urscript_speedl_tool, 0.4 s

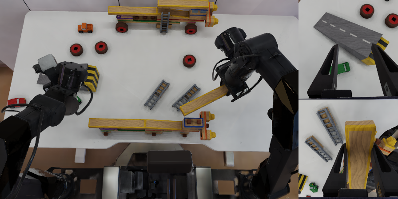R 241 756 289, 0 100 -1, 46 0 -89, 31. L -270 752 331, -33 65 69, 88 -5 47, 47. Camera 954, 0 95 32, 100 0 0

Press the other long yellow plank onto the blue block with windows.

speedl(in_tool([-0.116, 0.029, -0.012, 0.01, 0.00, 0.50]), a=5) # right
rq_move(255) # right
speedl(in_tool([0.000, 0.000, 0.000, 0.00, 0.00, 0.00]), a=5) # left
rq_move(130) # left
